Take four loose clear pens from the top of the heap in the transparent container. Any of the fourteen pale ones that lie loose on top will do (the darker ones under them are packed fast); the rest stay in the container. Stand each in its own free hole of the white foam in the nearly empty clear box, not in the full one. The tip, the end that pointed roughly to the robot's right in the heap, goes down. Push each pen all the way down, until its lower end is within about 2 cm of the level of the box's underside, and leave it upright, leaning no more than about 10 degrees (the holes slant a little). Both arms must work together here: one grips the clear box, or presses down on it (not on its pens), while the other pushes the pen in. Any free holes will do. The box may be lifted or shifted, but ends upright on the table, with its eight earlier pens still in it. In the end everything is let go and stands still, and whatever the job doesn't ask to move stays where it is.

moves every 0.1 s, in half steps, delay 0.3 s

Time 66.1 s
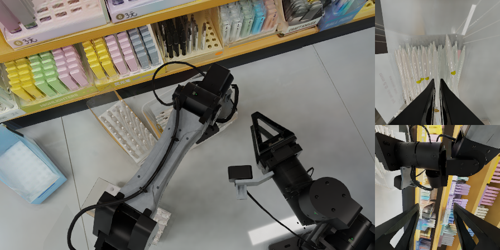C572 R534633298461508592487401503065 L507687312496598521550520416012

hold
hold
hold
hold
hold
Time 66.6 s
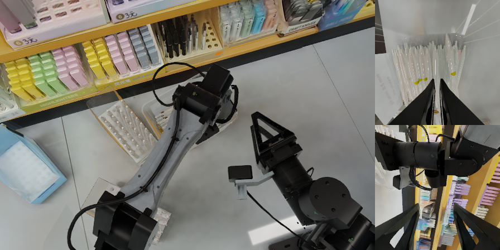C572 R534633298461508592487401503065 L507688312496598521550520416012

L500502500
L500506500
L500506500
L500506500
L500506500
L500504500
L500504500
L500504500
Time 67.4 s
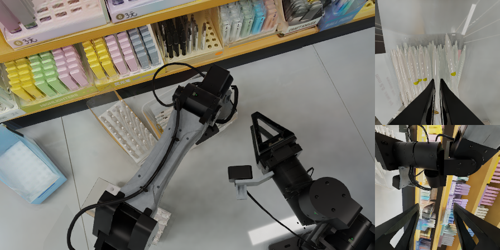C572 R534633298461508592487401503065 L507688312496598521550520416012

L500504500
L500504500
L500504500
L500504500
L500504500
L500504500
L500504500
L500504500500500500488
L500504500500500500488
L500504500500500500494
L500504500500500500494
L500504500500500500494
hold
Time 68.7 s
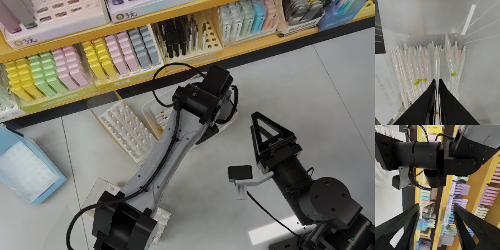C572 R534633298461508592487401503065 L507688312496598521550520416007

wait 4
L501484498
L502464494
L502428488
L500396479502500499494
L501386471500492492494
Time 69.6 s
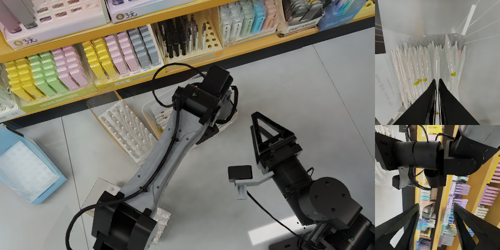C572 R534633298461508592487401503065 L507686312496597522550521416007

L500394460498484485494
L502402465497474476494
L506414468495466467494
L511416478495462461494
L514416483494460456494
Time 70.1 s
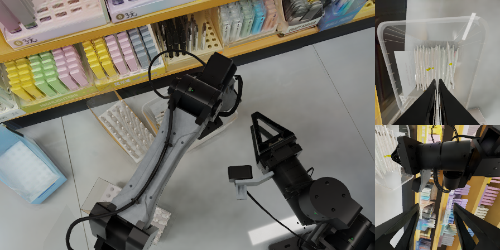C572 R534633298461508592487401503065 L508672311500597525556520420007

L511420491495458455494
L510424495493456454494
L514420496493456454494
L517416499494458452494
L518416497492460451494
